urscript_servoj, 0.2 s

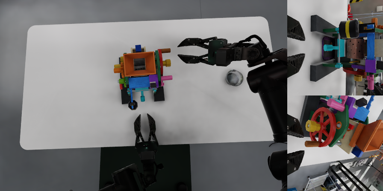R joints -44 -39 38 -64 -6 -24 61, 573 -150 169, 26 80 -53, 86 5 50, 29. L joints 0 19 -70 -94 17 -10 71, 333 -3 26, 96 6 -29, 6 -100 0, 30. Camera 284 -8 867, 17 1 -99, -3 -100 -1
servoj([-0.7641, -0.6761, 0.6700, -1.1137, -0.1014, -0.4233, 1.0722]) # right
rq_move(176) # right
servoj([0.0057, 0.3335, -1.2211, -1.6392, 0.3033, -0.1832, 1.2394]) # left
rq_move(175) # left

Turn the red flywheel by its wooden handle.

servoj([-0.7637, -0.6828, 0.6656, -1.1185, -0.1080, -0.4212, 1.0777]) # right
rq_move(175) # right
servoj([0.0085, 0.3326, -1.2173, -1.6403, 0.3013, -0.1822, 1.2346]) # left
rq_move(174) # left
